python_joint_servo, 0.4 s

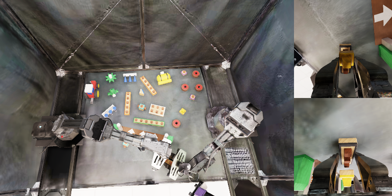R joints 43 20 23 -41 45 -76, -203 -99 17, 25 42 -87, -86 51 0, 31. L joints -18 49 -44 0 85 -170, -182 -68 56, 0 1 -100, 87 -49 0, 30. Camera -276 10 1033, 42 -2 -91, -5 -100 0
right.servo_j([0.750, 0.347, 0.403, -0.716, 0.788, -1.334])
right.gripper.move(0.031)
left.servo_j([-0.309, 0.856, -0.764, 0.009, 1.481, -2.966])
left.gripper.move(0.030)

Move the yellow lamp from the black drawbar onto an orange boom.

right.servo_j([0.751, 0.340, 0.404, -0.723, 0.789, -1.329])
right.gripper.move(0.000)
left.servo_j([-0.309, 0.847, -0.806, 0.008, 1.530, -2.967])
left.gripper.move(0.000)
